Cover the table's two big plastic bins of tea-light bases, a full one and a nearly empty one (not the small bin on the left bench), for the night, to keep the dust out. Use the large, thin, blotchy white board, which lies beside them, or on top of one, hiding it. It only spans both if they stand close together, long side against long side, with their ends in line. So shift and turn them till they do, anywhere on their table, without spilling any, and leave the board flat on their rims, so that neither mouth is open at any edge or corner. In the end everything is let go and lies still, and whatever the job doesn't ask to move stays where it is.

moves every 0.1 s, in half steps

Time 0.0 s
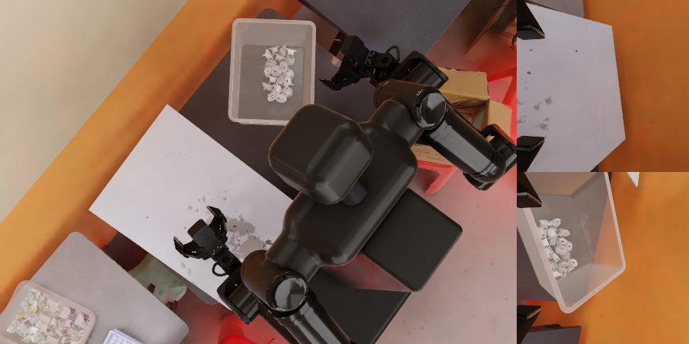C581 R548960401427561530539501592108e636896317 L458958295444558559574501568108e549895206

R499500499499506499500 L512498492504498499495
R499502499499512499500 L523494484510496496495
R493500495497520500491e507492499 L545496470515492489484e516444464
R493502495496526498491e508490500 L557492459519490488486e515426454
R492502488494516497493 L553498463513494491491
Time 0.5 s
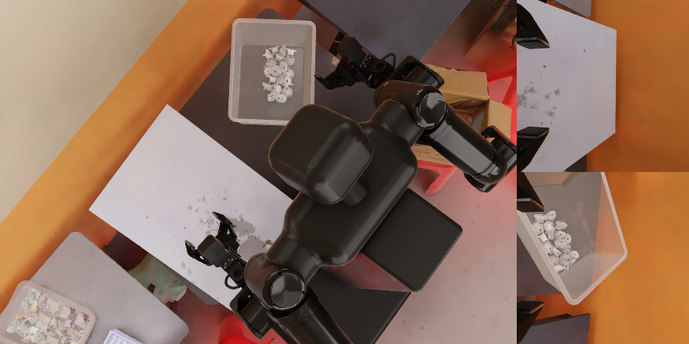C581 R548961401434563541553501585101e636896316 L466954290444552564570488571092e553885201

R491502490494518500490 L554500464515494489484
R492500494496526498492 L558492463520492490486e509436471
R489500494496524498494e499502501 L557498459516490488490e493438463
R488498495494524500491e505500512 L563498462518492487483
R492502491494524497492 L564494461520492487486
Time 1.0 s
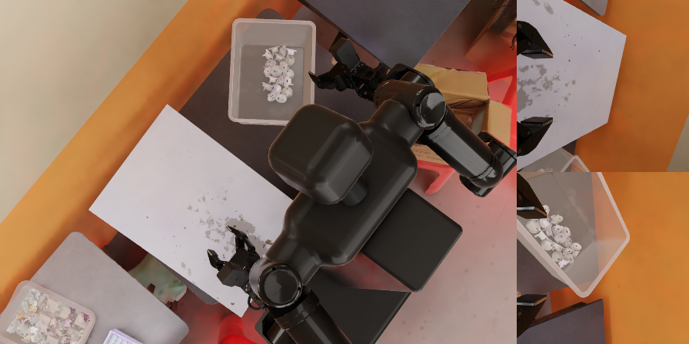C581 R547961401446566552571503570088e633897313 L479951281443544569563469572070e556871196

R489500491496522498494 L561498461518492487490e495454480
R486500494494524500491e482514492 L560496462519490488486e482460474
R489500497496528498492e483516499 L566494462520490487488
R488498495497520500494 L557498467518492487492
R486500491494526500491 L551498473520490487494e488488489
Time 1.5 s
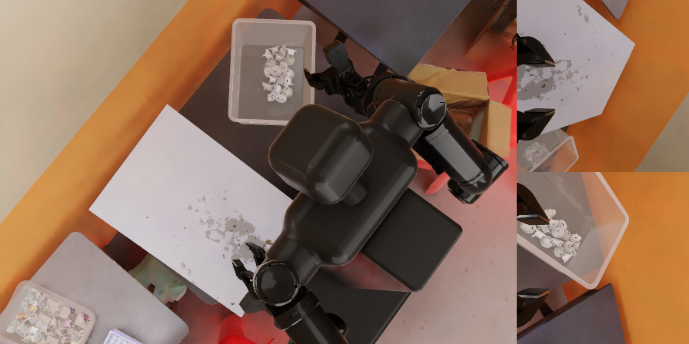C581 R546962400462570561586503551077e627901310 L493948272440536572552450569052e556863193

R489502494493536498492e484520515 L551498476528488486495e482498486
R482500492494534500487e483524520 L555504480531490483500
R483502493494534497491 L548504484529488484500
R483504491493536498487 L543502485530488486500
R479502492493536501491e472530525 L542502487532486485500e492518500
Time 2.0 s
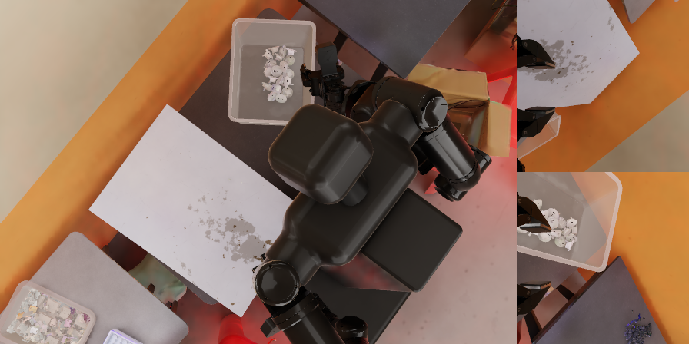C581 R545962398487574566599501517060e620907313 L504948266436524573536425556049e556864193

R482504492493534498488e473530530 L542502487529486484500e489520497
R483502493494530497492 L546502491530490486500
R485502495497522500492 L543502488530488486500
R488502495497514503495e488514522 L540502488530488486500
R493502495497506500500e508508533 L534514490532488485500
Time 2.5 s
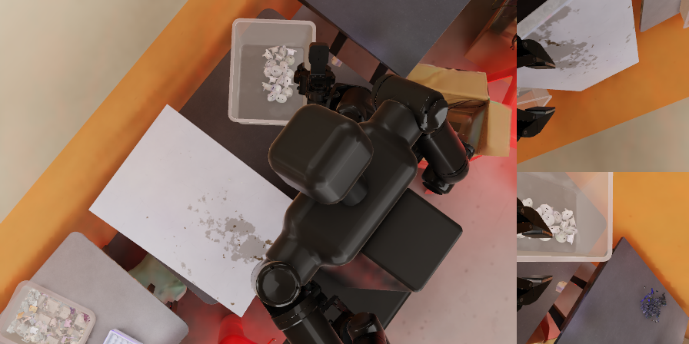C581 R543963397503577564600500495047e615913319 L515948262430512570520408535049e556868194

R494500500 L527528491531486483500e495536510
R494500500 L517548498530488486500e489556515
Re519500536 L510560505527492489500
Re526500547 L500546506517494492500
L498538504514494495500
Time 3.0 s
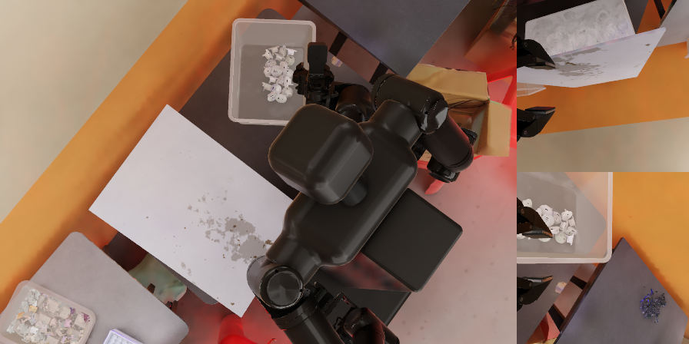C581 R542963397503576564600500495047e618913325 L518959261424504565506401514049e555879198

L499538501514494495500
Re517498533 L497534503512496495500e481540509
Re521498541 L496528501509496495500e477534505
L500522506509498498500
L501514504506498497500
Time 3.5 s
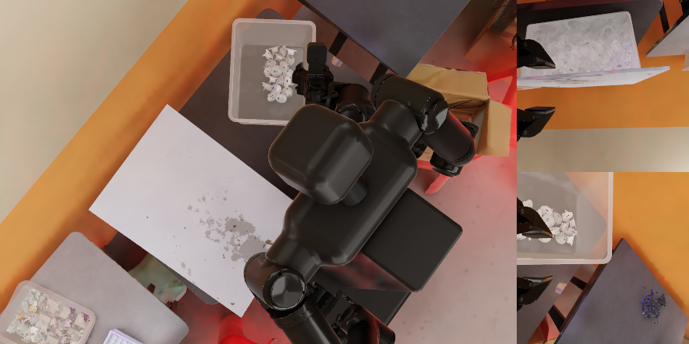C581 R542963397503576564600500496047e620913329 L518966261421501562502400505049e552887201

L500512503504498499500
L501512501504498499500
Re510498523 L500514503504498499500e483518502
Re510498523 L499512501506498497500e480518499
L500510506
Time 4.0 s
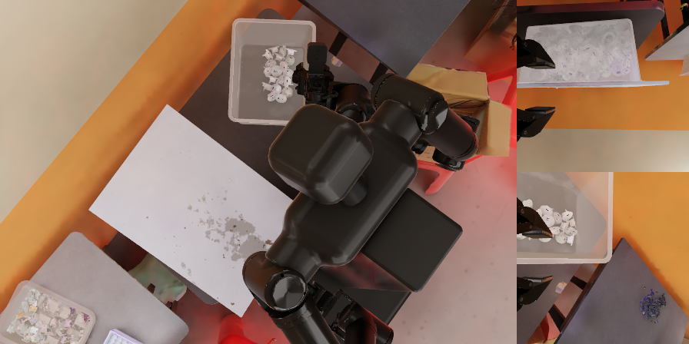C581 R542963397503577564600500495047e621913332 L518969261420500560501400501049e550890202

L501508504
L500504503
L500502503
hold
hold
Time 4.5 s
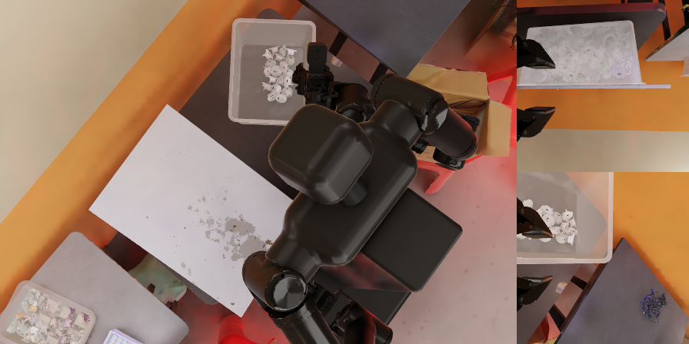C581 R542963397503577564600500495047e621913333 L518970261420500561501400501049e549891203

hold
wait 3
R496500496500494500500 L490500507
R492500491500488500500 L479500516
R484500482500476500500 L462498529501500499489
R477500475500468500500 L450496537500500500489
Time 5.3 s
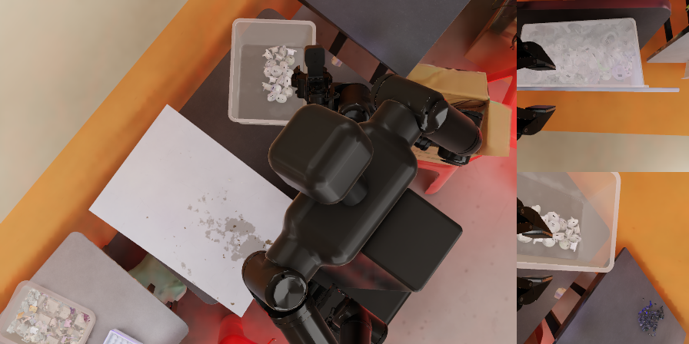C581 R539963395495576564600500508047e624911336 L513970265420501560499400501043e548892203

R475500472500464500500 L446494541501500501486
R472500469500460500500 L447496540501500501491
R472500469500460500500 L456496532500500503492
R473500468499460499500e521484527 L466496522500500503495e477514499
R475500469499460499500e517484528 L482498510501500501469e480510496
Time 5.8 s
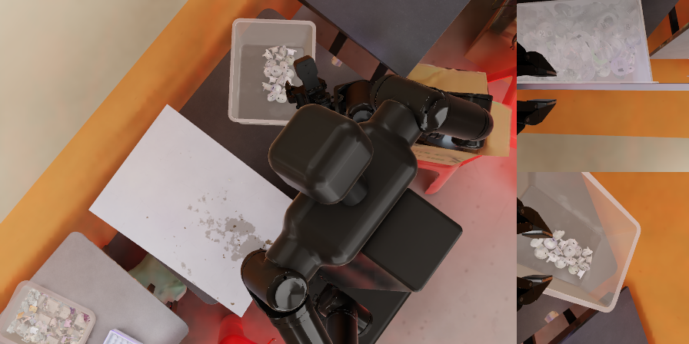C581 R531963387473577558590500543047e630907344 L502970273420501560500400500023e544895203

R476498473500462500500 L494498505501502501471
R473498473501462501500 L499500501500502500483
R470500470500460500500 L500500500500500500492
R472498472501460499500 L500500500500500500492
R470496473501460501500 L500500500500500500492
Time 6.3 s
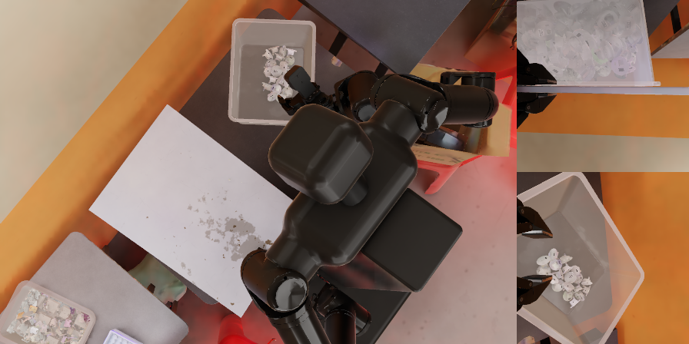C581 R525963380456577546572500569047e633903355 L502970273420500560500400500008e543896202

R470496470501460501500 L500492500
R470496473501460499500 L500484500
R468496470500460500500 L499468499501500504492
R465496470501462501500 L499456499503500506492
R458498460501462501500 L489454485503502506492
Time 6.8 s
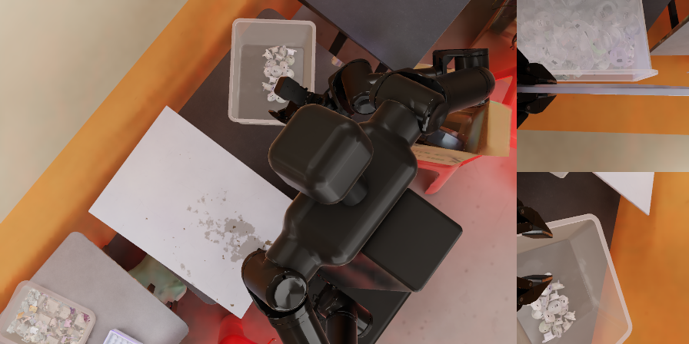C581 R516963371441577525539501592047e629901369 L502965272420500560500400500009e543892199

R450498451501460501500 L479456473505502506492
R450498454501464501500 L464472454
R450496456501468501500e453528513 L457482447
R458498462501474501500e457526506 L460486453
R457496461501476501500 L461484454
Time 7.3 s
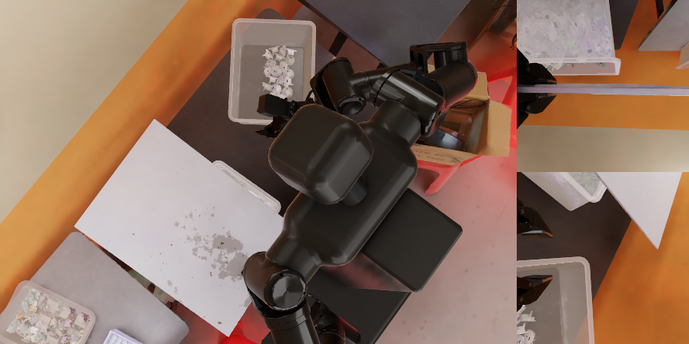C581 R505964359436577507511500599047e619906374 L493961261420499560500400499009e536886192

R457498458500474500500 L459486448
R455496460500474500500 L457486447
R457498461501474501500 L459486448
R454496458501472501500 L457488447
R458498460500474500500 L459490448e484478485
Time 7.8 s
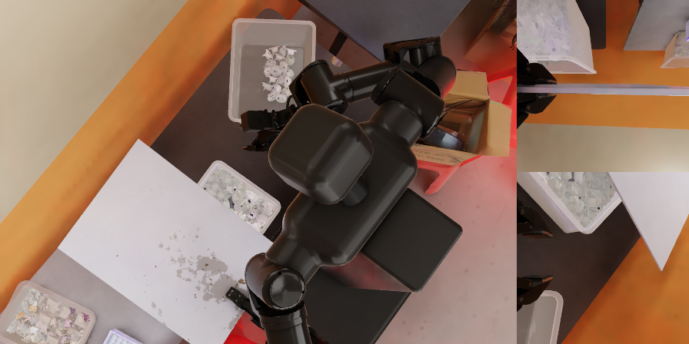C581 R495964348437577491486500599047e605910379 L483960247420499560500400498009e528881186

R452496459500474503500 L459488448e485478487
R450498454501470501500 L456488443
R459498461501474501500 L461490451
R457496461501474501500 L473490468
R451500452500470500500 L480490478
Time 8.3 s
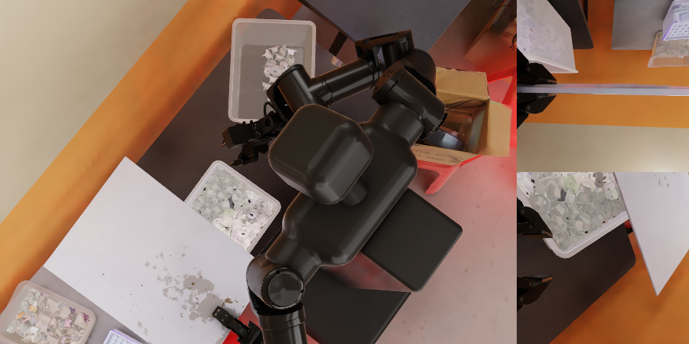C581 R484964336441577475462501593047e590911383 L475960235420499560501400499009e524877184

R458496462501476501500 L485490484
R459496464501476501500 L490490492
R454498452500468500500 L496490498
R458496462501474501500 L496492501
R458498465503476503500e439494496 L496492501
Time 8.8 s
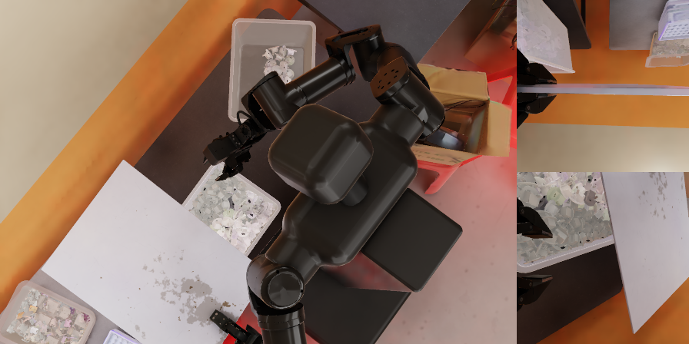C581 R474964326448577462441500581047e573909385 L474960234420499560501400499009e523877183

R457500455501472501500e434492492 L496492501
R461496457500476500500 L496492501
R465498470501480501500 L496494501
R470498473501482501500 L499496501
R477500478501484501500
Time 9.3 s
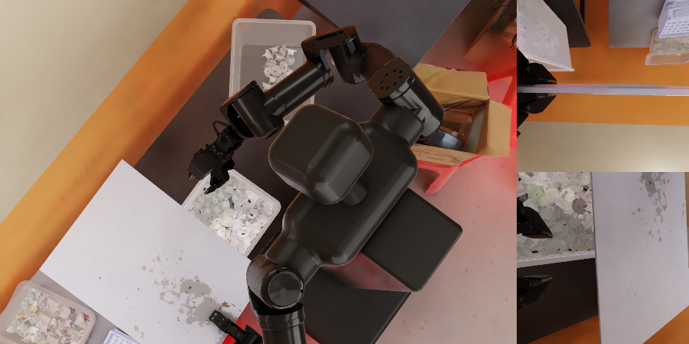C581 R465964317456576452426500568047e560906384 L473959234420497560502400498009e523877183

R480498481501488501500
R484500485501490499500
R488498487500492500500
R489498491
R492500491500494500500
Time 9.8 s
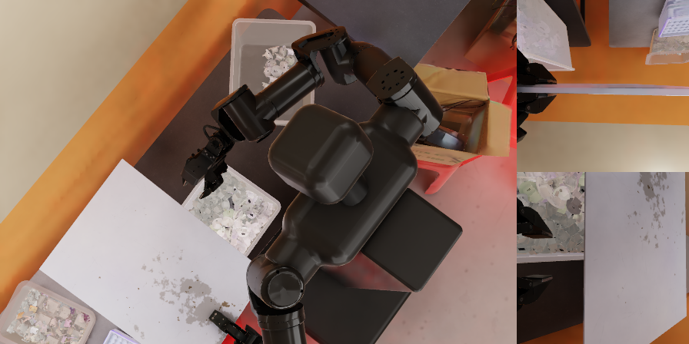C581 R462964314459577450423500563047e555905383 L473959234420497560502400498009e523877183

R492498488500492500500
R490498492
R491498490500494500500
R495500491
R496498496
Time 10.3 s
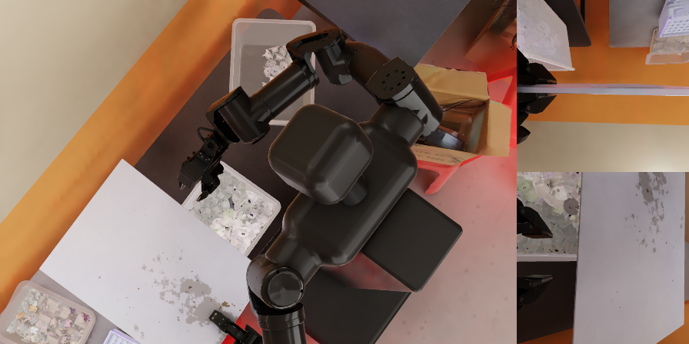C581 R460964312462577448419500559047e551904382 L473959234420497560502400498009e523877183

hold
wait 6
R500512500
R501524501
R504542499500500500489
R507552496500500500489
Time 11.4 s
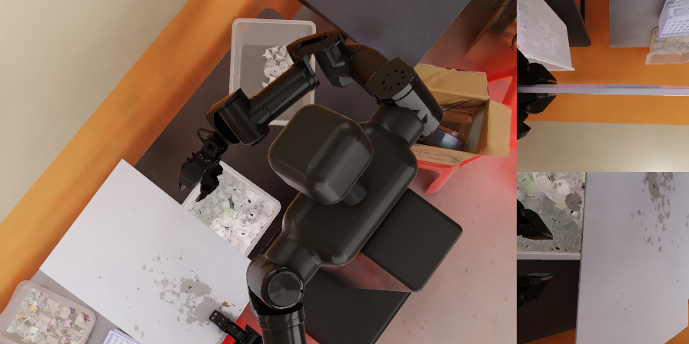C581 R460969312462576448419499559041e552904381 L473959234420497560502400498009e523877183

R509538498499500499493
R506528497499500499494
R501526499500500500495
R506520497500500500465
R504508496499500499467
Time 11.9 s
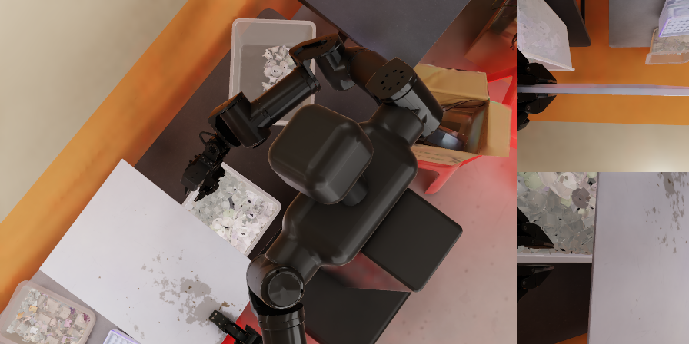C581 R461975312462576448419500559012e552906380 L473959234420497560502400498009e523877183

R501502499499500499480
hold
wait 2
R509502498
R514502495500502500498
R522502491500504500498
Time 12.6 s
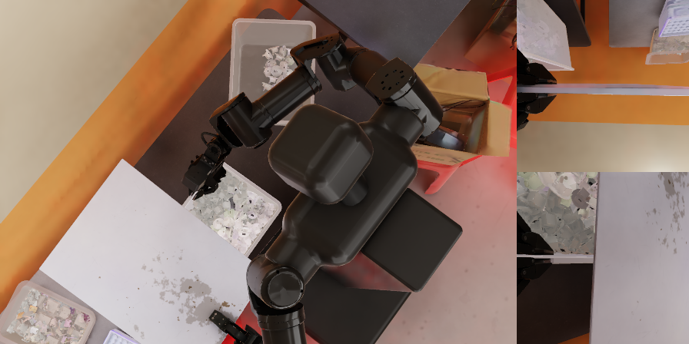C581 R462975312461576449420499560003e553906380 L473959234420497560502400498009e523877183

R523502490
R520502490499502499498
R517502492
R515502492499502499498
R515502492
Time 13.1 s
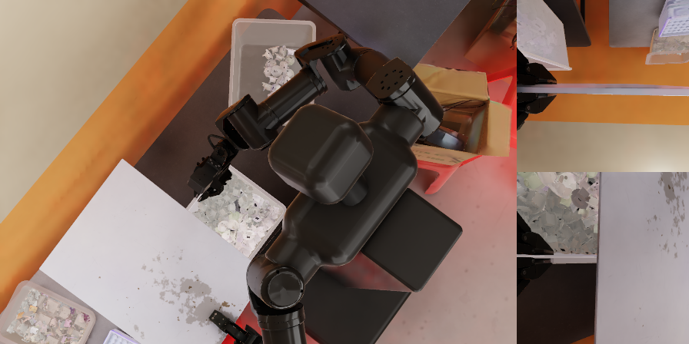C581 R465975310460576449421499561003e556908380 L473959234420497560502400498009e523877183

R517502492500502500498
R517502492
R513502494
R507502496
R506502497
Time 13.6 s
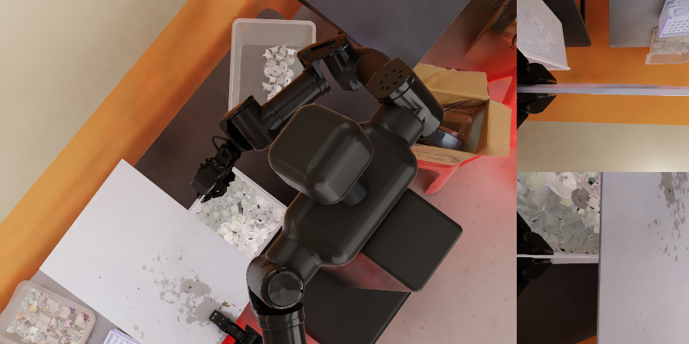C581 R467975310459576450422499562004e558908380 L473959234420497560502400498009e523877183

R506502497
R506502497
R503502497
R503502497
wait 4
R501500499499502499538
R501500499499502499538
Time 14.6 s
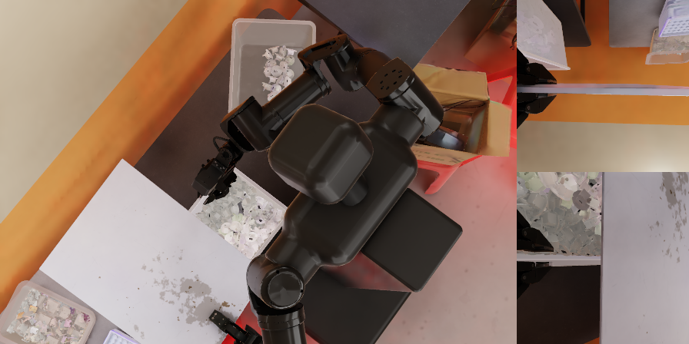C581 R468976309460577450422500562021e558908380 L473959234420497560502400498009e523877183

R497480500500500500528
R493460504501500501510
R493438517500504503500
R498428531500508503500
R504444553501512501500
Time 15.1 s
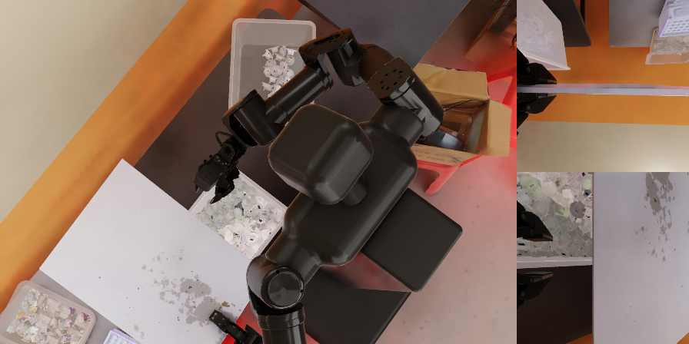C581 R470965312460577451423501564039e560907384 L473959234420497560502400498009e523877183

R511466566501514501500
R515480564501514499500
R518488562501514499500
R518490567500514500500
R522494575501516499500
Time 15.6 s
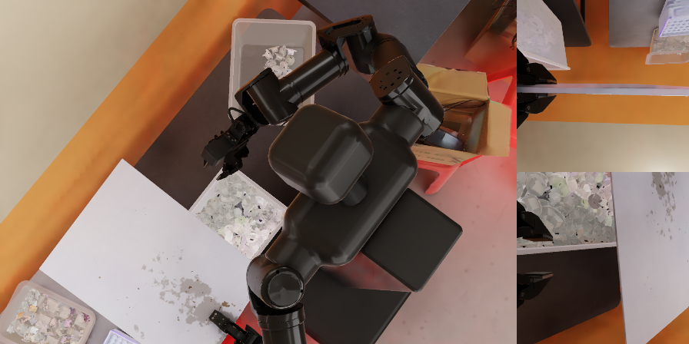C581 R476962328456578457431501573039e571905390 L473959234420497560502400498009e523877183

R509492549501512499500
R511492544501510499500
R515492559500514500500
R520494576501516499500e553494511
R510494547500510500500e534500502
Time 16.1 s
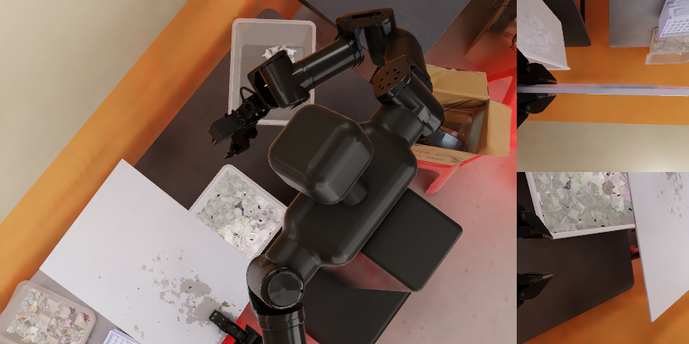C581 R480961340453580462439502579039e580903394 L473959234420497560502400498009e523877183

R512494546500510500500
R518492562501514499500
R522492578504518499500
R510492547503510500500
R512494546500510500500
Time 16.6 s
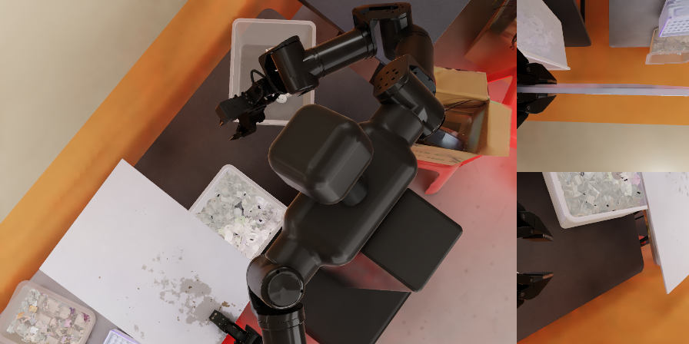C581 R485961354451581467447502585039e589900396 L473959234420497560502400498009e523877183

R518492562500514500500
R524494578503516497500
R512494546501510499500
R510494547501510501500
R518494562501514501500
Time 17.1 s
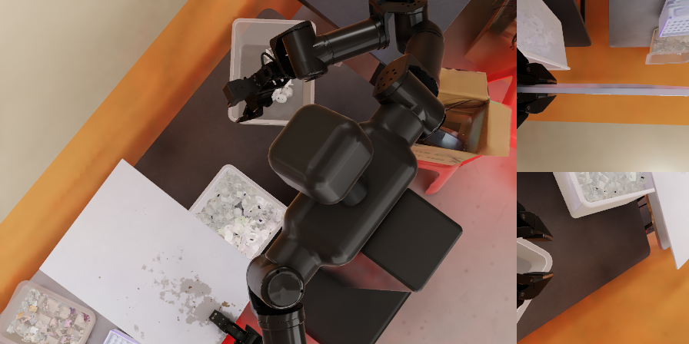C581 R491960367449582473456503590039e596896398 L473959234420497560502400498009e523877183

R523496579503516497500
R512496549501510499500e520496498
R510496550503512500500e523496495
R520500560501514499500
R523500576501516499500
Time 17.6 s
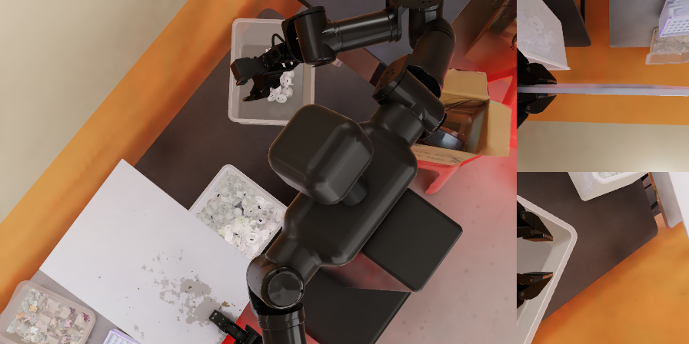C581 R496961381448583479466502594039e603892399 L473959234420497560502400498009e523877183

R513498550501510499500
R515498549501510499500
R521498562501514499500
R526500579504516499500
R513498550503510500500
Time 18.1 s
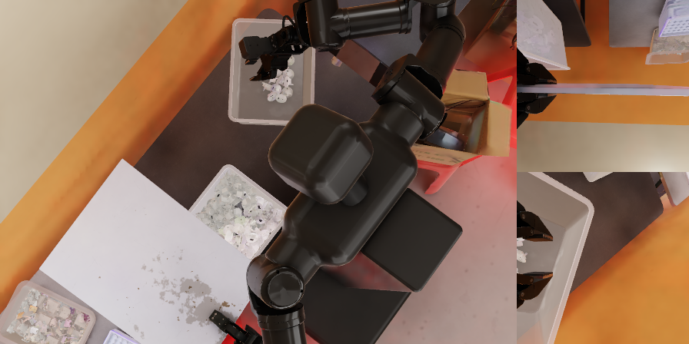C581 R501961395448584485476502597039e608888400 L473959234420497560502400498009e523877183

R515498549501512499505
R518498562501514499505
R524500581504516499500
R513498550501510499500e512498495
R515498549501510499500e510500493
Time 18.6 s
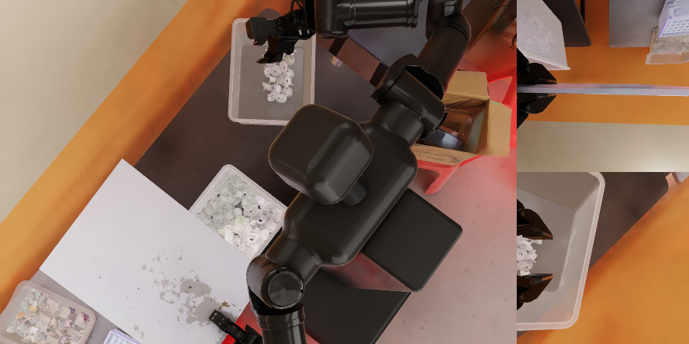C581 R506962408449585491486501599044e611885401 L473959234420497560502400498009e523877183

R517498560501514501500
R526498576501516499500
R517498549501510499500
R512496543503510500500
R512496546500510500500
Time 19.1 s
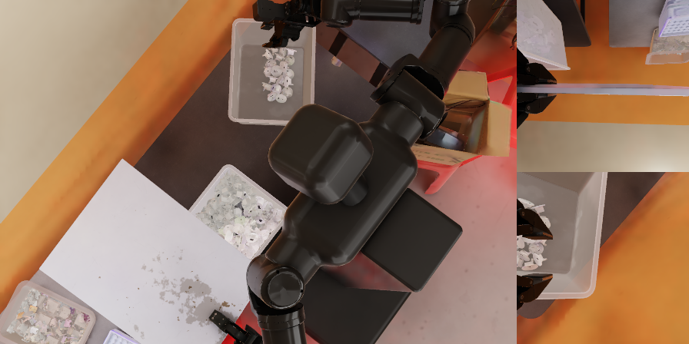C581 R511963420449586496495501600044e613884401 L473959234420497560502400498009e523877183

R513496550503510500500
R509494540503508500500
R507494531503506500500
R504494526501506501500
R502494523
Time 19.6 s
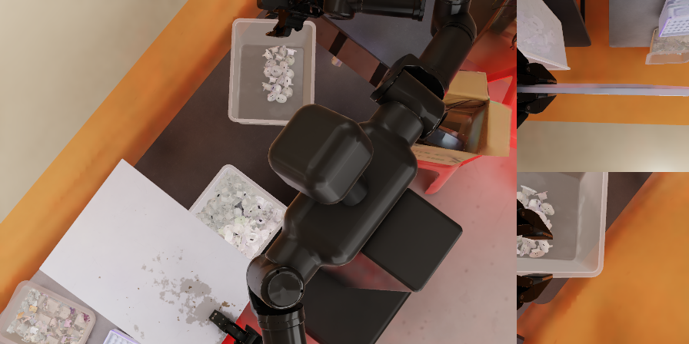C581 R514963427450586500501501600044e614882401 L473959234420497560502400498009e523877183

R503496521500504500500
R503494521
R500492518503504500500
R499492520
R499492520
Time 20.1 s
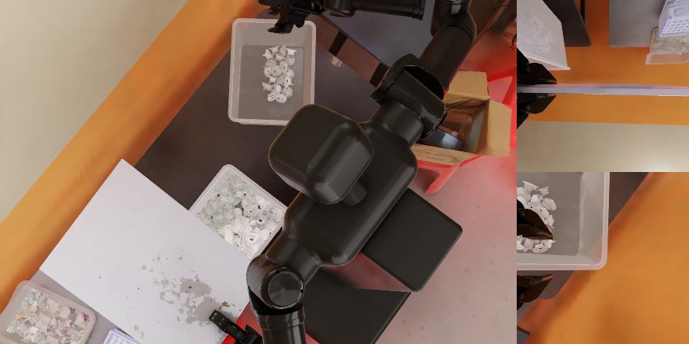C581 R515964430450587501503501600044e614882401 L473959234420497560502400498009e523877183

R499494517
R498494513
R497492508
R497492508
R497492508
R497494506
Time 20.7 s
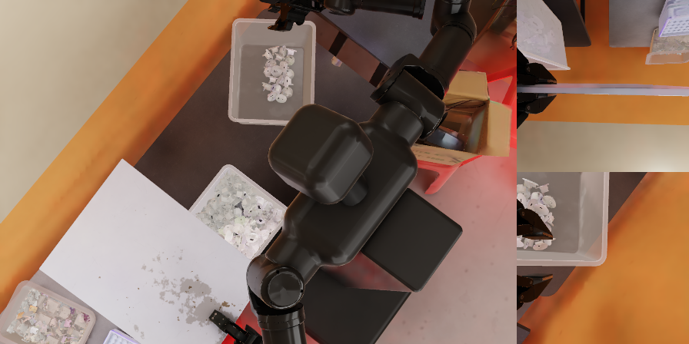C581 R515963431450587501503500600044e614882401 L473959234420497560502400498009e523877183

R498496504
hold
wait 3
R501512501500502500500
R501524501
R503546497499502499492
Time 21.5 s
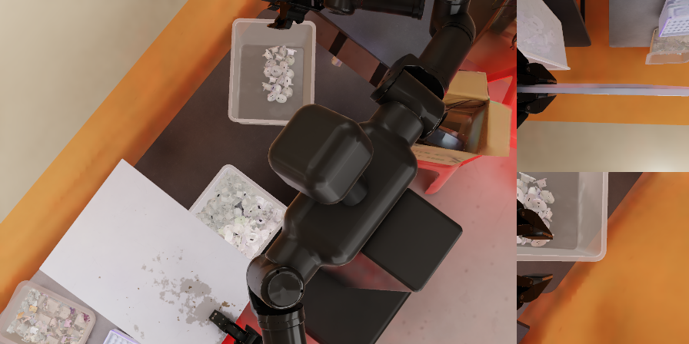C581 R515965433450586503504499600043e613883401 L473959234420497560502400498009e523877183

R503562494499500499492
R503554492497500500491
R502538493497500500495
R502520496499500499465
R500510494499500499466
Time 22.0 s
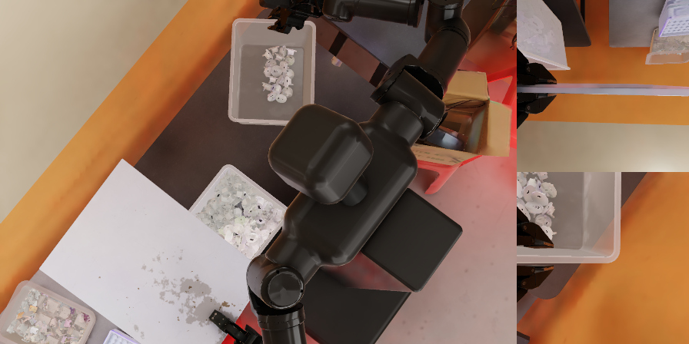C581 R516975432450587502505500600013e611888399 L473959234420497560502400498009e523877183

R499502496500500500479
R500504497
R500504497
R500504497
R499502493500504500496
R498502491500510500496
R494502484500518500496
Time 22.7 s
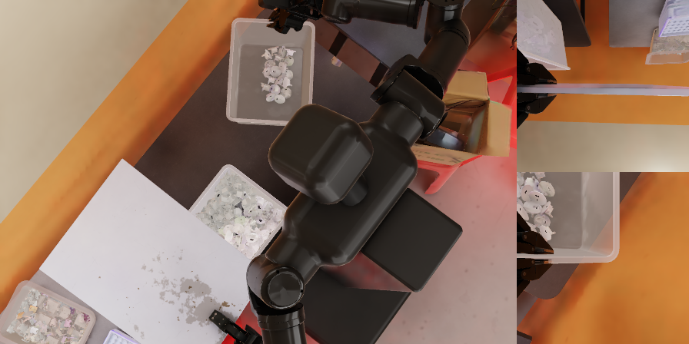C581 R515974432450586506510499599006e611889398 L473959234420497560502400498009e523877183

R490502477499526501496
R487502471497530500496
R487502471497530500496
R486502472499530501495
R487502474499530501495e487556450
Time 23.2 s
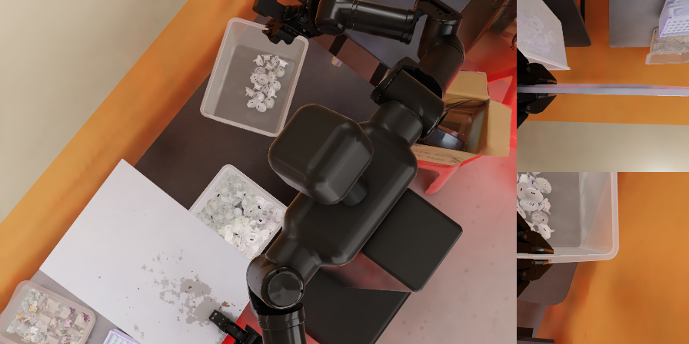C581 R512974427454586520538498593006e610899391 L473959234420497560502400498009e523877183

R487502471496530501495e482558444
R487502471496532501495
R486502472499532501495
R484502471499530501495
R475502458497522503495
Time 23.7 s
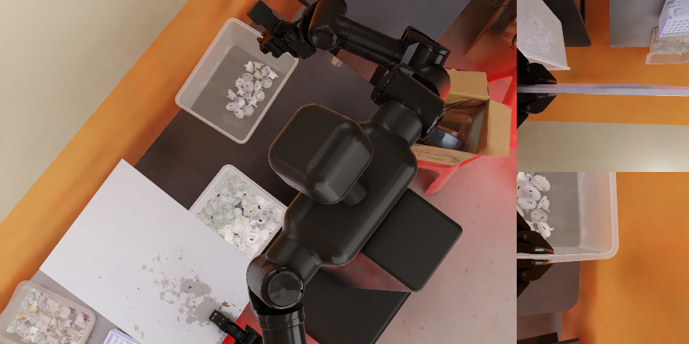C581 R508974421461586532562499579006e603912377 L473959234420497560502400498009e523877183

R467502449496516501495
R459502440497506500495
R454502437
R460502444
R460502444
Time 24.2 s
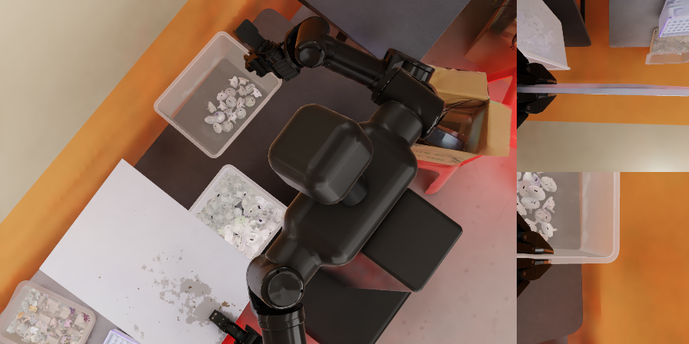C581 R499975408462586534566499575005e595918367 L473959234420497560502400498009e523877183

R458502441
R460502444
R462502446
R459502443
R460502444
